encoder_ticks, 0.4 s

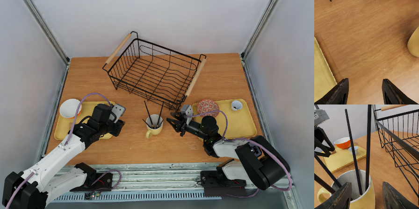R joints 29 76 10 60 -31 9, 250 -73 151, 51 85 -9, 83 -52 -21, 35. L joints -29 58 37 -31 0 0, 245 167 126, 54 -31 -78, -50 -87 0, 39. Camera -130 -22 951, 49 1 -87, -2 -100 -2
2372,2918,2161,2735,1700,2149,35,1715,2704,2472,1699,2053,2052,39

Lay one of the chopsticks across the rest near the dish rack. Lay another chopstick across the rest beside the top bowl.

2372,2918,2161,2735,1700,2149,35,1464,2600,2368,1841,1792,1823,34
